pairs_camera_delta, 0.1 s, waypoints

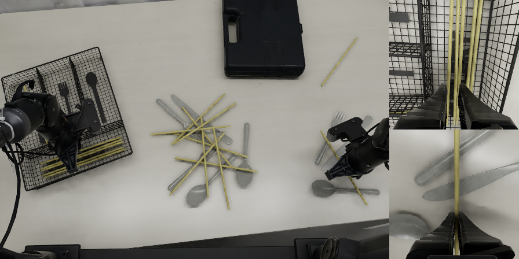R 367 96 854, -2 37 93, 91 -38 17, 4. L -286 42 833, -1 36 93, 36 87 -33, 14. Camera 849, 2 -37 -93

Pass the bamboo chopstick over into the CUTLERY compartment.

R: position x=+1 y=-16 z=-42 rotation rx=-0.1 ry=-0.2 rz=+0.6 grip=-4 | L: position x=+1 y=-18 z=-45 rotation rx=-0.3 ry=-0.1 rz=+0.0 grip=+1
